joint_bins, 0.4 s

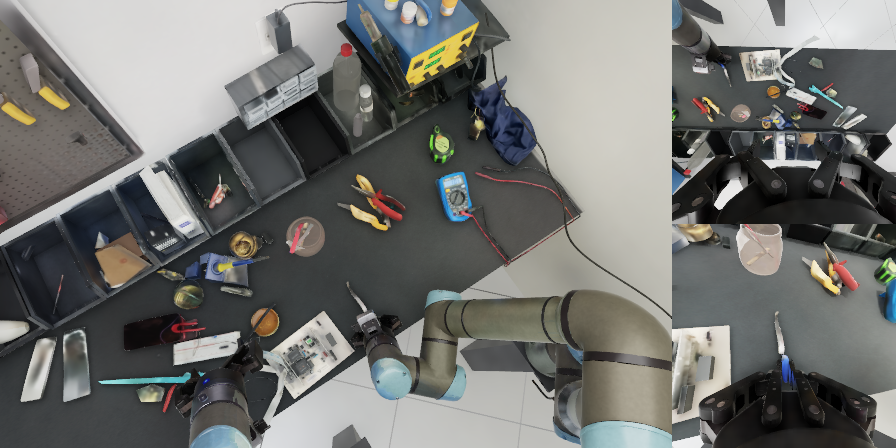R joints 138 -72 130 -158 -117 -130, 307 54 27, 43 -20 -88, -11 -98 17, 13. L joints 72 -126 111 -104 -83 -16, 379 360 432, 48 -2 -87, -1 100 -2, 87. Camera 259 194 1305, 24 -15 -96, -53 -85 0

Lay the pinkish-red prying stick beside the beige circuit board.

128 125 127 131 129 127 77 128 128 128 128 128 128 253
